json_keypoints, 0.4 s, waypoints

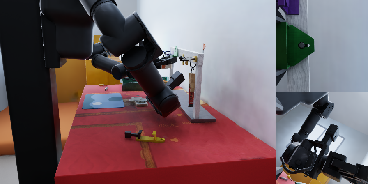R 241 -62 157, -32 87 37, 48 49 -73, 93. L 428 53 217, 97 -8 23, -8 -100 0, 76. Camera 73 -1070 334, 15 96 -24, 99 -15 0
{"right": {"points": [279.5, -166.9, 111.9, 214.4, -89.9, 198.2, 268.2, -34.7, 115.5]}, "left": {"points": [311.1, 62.1, 189.9, 424.0, 5.1, 216.9, 431.3, 101.1, 217.3]}}

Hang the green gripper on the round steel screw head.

{"right": {"points": [279.5, -166.7, 112.2, 214.2, -89.9, 198.7, 268.4, -34.4, 115.5]}, "left": {"points": [314.8, 61.8, 185.2, 429.2, 25.4, 212.2, 433.4, 79.9, 212.4]}}
